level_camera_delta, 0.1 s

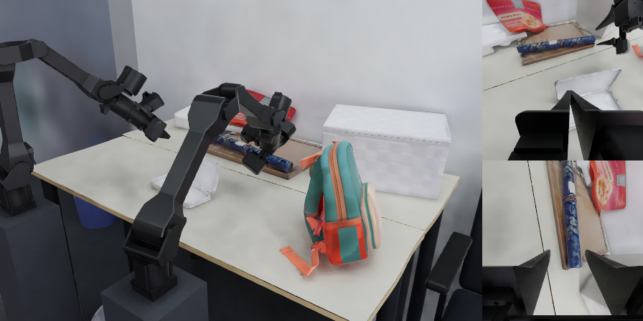R 83 510 1222, 3 70 72, 64 -57 52, 57. L -226 445 1216, 65 67 35, 48 -1 -88, 0. Camera 601, 0 40 92, 100 0 0

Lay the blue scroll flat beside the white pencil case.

R523495524505497489501 L500500500
